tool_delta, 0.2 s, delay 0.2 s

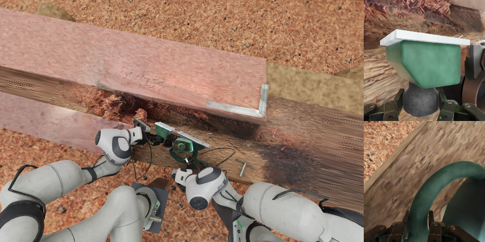R 48 994 -9, -5 89 46, -51 -42 75, 29. L -132 991 115, 68 73 7, 65 -57 -49, 55. Camera 1053, 0 98 22, 100 0 0

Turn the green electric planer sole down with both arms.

R528506468512515509471 L491505476498476490459
